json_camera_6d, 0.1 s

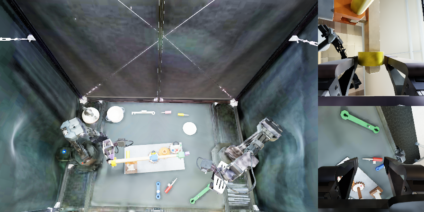R 267 388 907, -26 60 76, -46 62 -64, 44. L -250 305 978, 50 44 -75, -3 -85 -52, 45. Camera 1256, 2 -45 -90
{"right": {"position": [0.267, 0.388, 0.907], "rotation": [0.850, 0.515, -0.116, -0.461, 0.617, -0.638], "gripper": 0.044}, "left": {"position": [-0.250, 0.305, 0.978], "rotation": [0.867, -0.278, 0.414, -0.026, -0.854, -0.520], "gripper": 0.045}}

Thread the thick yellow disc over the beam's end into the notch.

{"right": {"position": [0.267, 0.388, 0.907], "rotation": [0.850, 0.515, -0.117, -0.462, 0.618, -0.637], "gripper": 0.044}, "left": {"position": [-0.251, 0.306, 0.978], "rotation": [0.867, -0.281, 0.412, -0.026, -0.850, -0.526], "gripper": 0.061}}
